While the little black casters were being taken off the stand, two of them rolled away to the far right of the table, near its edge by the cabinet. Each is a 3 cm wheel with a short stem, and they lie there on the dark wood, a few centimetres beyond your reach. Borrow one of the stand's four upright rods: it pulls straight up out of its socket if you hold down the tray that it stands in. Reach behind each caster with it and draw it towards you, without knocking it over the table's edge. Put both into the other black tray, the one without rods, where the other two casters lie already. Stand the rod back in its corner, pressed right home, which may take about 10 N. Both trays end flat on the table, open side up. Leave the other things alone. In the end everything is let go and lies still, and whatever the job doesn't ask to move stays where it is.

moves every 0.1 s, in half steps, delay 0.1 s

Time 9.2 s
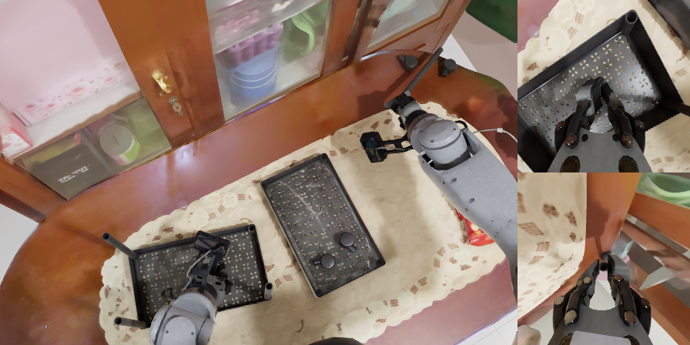C573 R578787383482569570450432554014e615710271 L480802291517580558595502469000e464733178

L496526477493500502500
L496526477493500502500
L496526475491500501500
L496526475491500501500
L496526477493500502500
R512508513 L496526477493500502500
R522512527 L496526475491500501500
R531520537498502499490 L496526475491500501500
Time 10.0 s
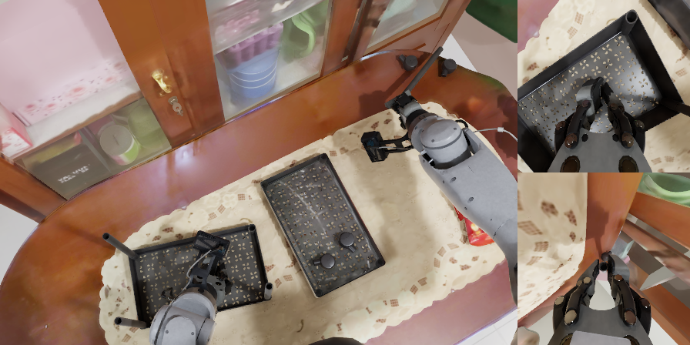C573 R579788385482569570450432554014e613710272 L480802291517580558595502469000e464733178

R532526541 L496526477493500502500
R520532533499506497490 L496526477493500502500
R504532523500512500490 L496526475491500501500
R485520524505524508490 L496526475491500501500
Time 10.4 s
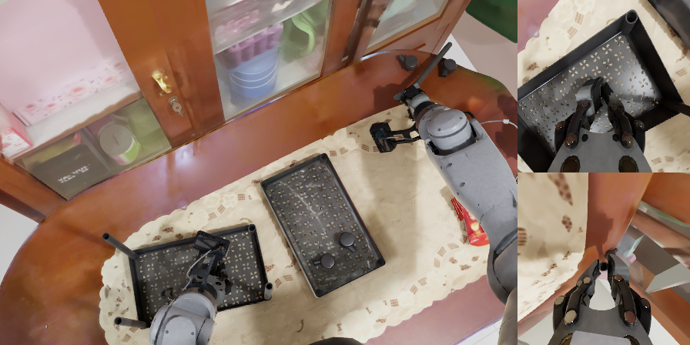C573 R585794391485569570451433555014e604711278 L480802291517580558595502469000e464733178

R483510530510536512490 L496526477493500502500
R475500527513540516490 L496526477493500502500
R477500523512542515490 L496526475491500501500
R481498512509542512490 L496526475491500501500
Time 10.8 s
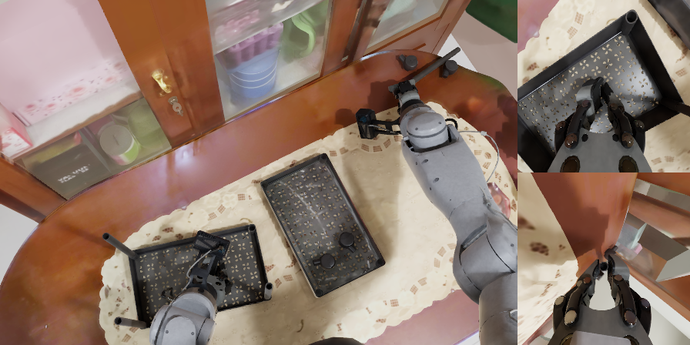C573 R583795397499563578471425560014e593715280 L480802291517580558595502469000e464733178

R480494501507542511490 L496526477493500502500
R481492493505542510490 L496526477493500502500
R483492489502544511490 L496526475491500501500
R483492483500542511490 L496526475491500501500
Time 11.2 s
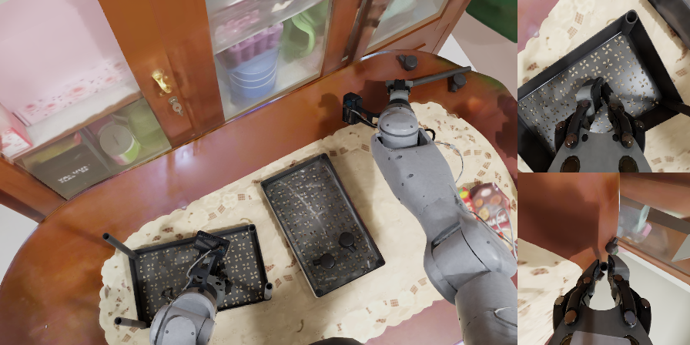C573 R582794397521559578495421562014e582716281 L480802291517580558595502469000e464733178

R485490477499538508490 L496526477493500502500
R493496472496532505490 L496526477493500502500
R498498471494528504490 L496526475491500501500
R498498459495520502490 L496526475491500501500
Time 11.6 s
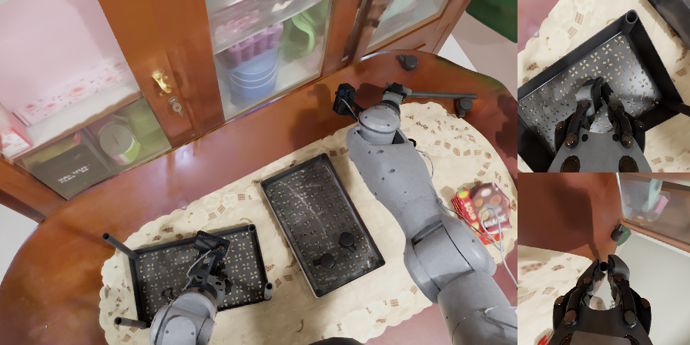C573 R582793391539562568515422561014e576717281 L480802291517580558595502469000e464733178

R494496451495512502490 L496526477493500502500
R495486460495504502490 L496526477493500502500
R496468477 L496526475491500501500
R482454502500492500490 L496526475491500501500
